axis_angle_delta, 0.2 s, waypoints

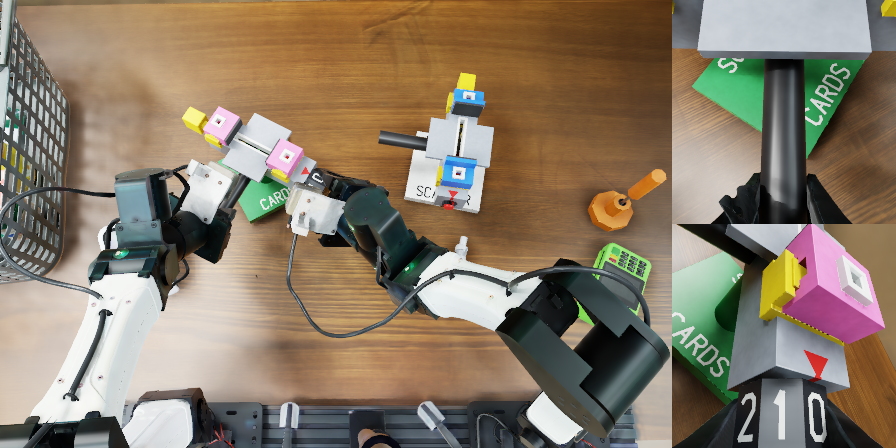R 349 64 101, 72 53 -45, 68 -38 63, 40. L 311 212 95, 57 -32 -76, -49 -87 0, 20. Camera 30 32 906, 30 1 -95, 0 -100 -1

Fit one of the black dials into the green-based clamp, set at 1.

right position: -0.1 0.0 0.2; rotation: 0.56 0.82 0.08 13.2; gripper: 2.5
left position: 0.0 0.0 0.0; rotation: 0.42 0.58 -0.69 0.1; gripper: 1.4
